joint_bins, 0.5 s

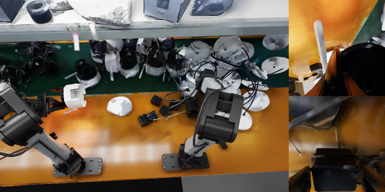R joints -19 90 50 -49 -1 -25, 239 -308 34, 3 1 -100, 11 -99 -1, 60. L joints 44 100 66 -77 43 -34, 245 309 113, 29 -68 -68, 94 8 32, 17. Camera -143 -39 829, 51 -3 -86, -5 -100 1

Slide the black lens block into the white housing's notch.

130 124 132 120 128 132 64 128 128 128 128 128 128 0
